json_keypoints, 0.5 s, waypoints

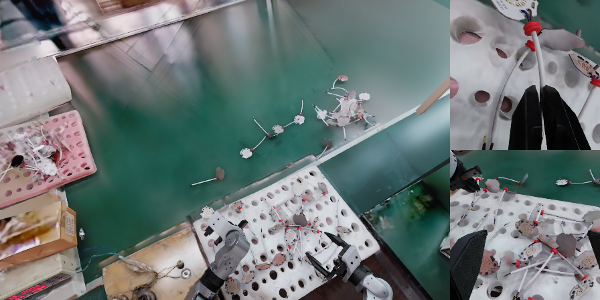R 168 -279 178, 89 36 -26, 38 -93 0, 82. L 343 -58 82, 61 -5 -79, 40 -84 36, 3. Camera 106 31 953, 51 -17 -84, -33 -95 0
{"right": {"points": [60.7, -323.0, 209.5, 148.6, -232.0, 178.0, 187.2, -326.7, 178.0]}, "left": {"points": [269.2, -52.0, 176.7, 347.2, -67.4, 86.1, 338.0, -48.1, 77.8]}}

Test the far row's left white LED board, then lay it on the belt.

{"right": {"points": [60.7, -323.0, 209.6, 148.6, -232.1, 178.0, 187.2, -326.7, 178.1]}, "left": {"points": [256.1, -22.0, 174.5, 334.1, -47.2, 86.2, 329.6, -28.9, 79.4]}}
